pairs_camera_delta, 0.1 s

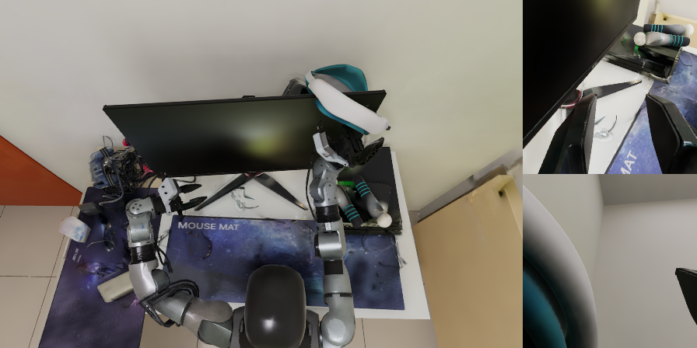R 230 -101 600, 38 -52 -76, 14 85 -51, 82. L -173 54 829, 87 -27 42, 45 78 -43, 36. Camera 1047, 0 -44 -90

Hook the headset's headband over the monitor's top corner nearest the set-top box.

R: position x=-5 y=+6 z=+9 rotation rx=-0.1 ry=+0.3 rz=+0.1 grip=-1 | L: position x=+0 y=+0 z=+0 grip=+1
